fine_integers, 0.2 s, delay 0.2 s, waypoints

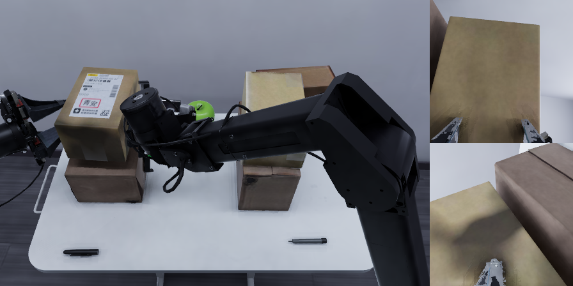R 379 138 184, 78 43 -46, -52 4 -85, 0. L 384 274 189, 63 -77 -7, 11 0 99, 45. Camera -120 -4 698, 65 -3 -76, -2 -100 2
37860,13822,18408,-16234,13063,-4790,0,38402,27437,18915,15353,6282,4574,4517

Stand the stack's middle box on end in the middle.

31844,12920,22408,-16280,12247,-3636,0,32322,22536,21915,16037,7316,2568,4454
